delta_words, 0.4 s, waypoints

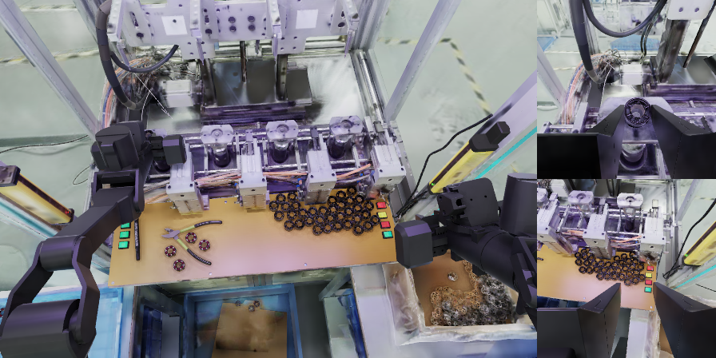R 266 522 197, -14 77 62, 97 0 22, 29. L -272 662 443, -8 46 88, 100 0 10, 21. Camera 832, 1 89 45, 100 -1 0

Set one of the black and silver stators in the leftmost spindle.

R away 1 tipaway 0 open 3 L left 2 down 1 away 2 tipnear 13 tipright 1 close 6
